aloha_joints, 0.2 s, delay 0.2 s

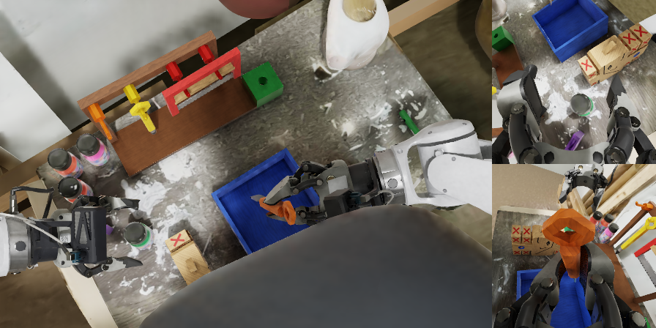R joints -79 -25 46 -113 -80 -27 -27, 277 -69 198, 16 97 -17, 93 -10 34, 15. L joints 41 -37 -22 -86 99 -52 44, 323 121 146, -20 -86 -47, -92 34 -22, 74. Camera 181 7 1022, 19 -8 -98, -38 -92 0
[0.714, -0.650, -0.382, -1.493, 1.730, -0.915, 0.773, 0.61, -1.373, -0.431, 0.808, -1.977, -1.402, -0.474, -0.475, 0.12]

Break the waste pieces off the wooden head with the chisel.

[0.485, -0.679, -0.195, -1.599, 1.836, -0.957, 0.728, 0.62, -1.373, -0.431, 0.809, -1.977, -1.402, -0.474, -0.475, 0.00]
